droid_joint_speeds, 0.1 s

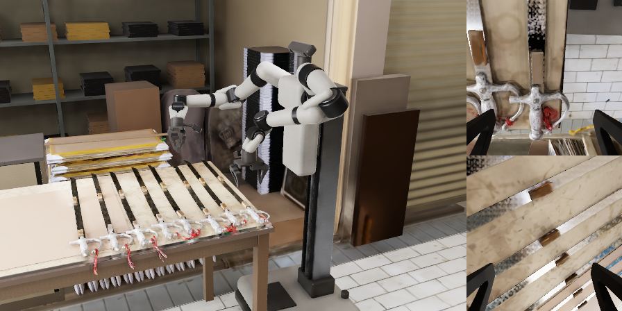R joints -27 48 -13 -94 -29 -60 -72, 487 -202 148, 16 41 -90, 32 84 44, 89. L joints -54 74 -75 -140 -6 58 -58, 302 187 113, -1 2 -100, -100 -2 1, 89. Camera 934 1689 819, -33 -88 -34, -94 35 0

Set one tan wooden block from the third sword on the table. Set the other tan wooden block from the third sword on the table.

[-0.46, -0.17, -0.79, 0.19, -0.39, 0.06, 0.17, 0.01, 0.00, 0.00, 0.00, 0.00, 0.00, 0.00, 0.00, 0.01]
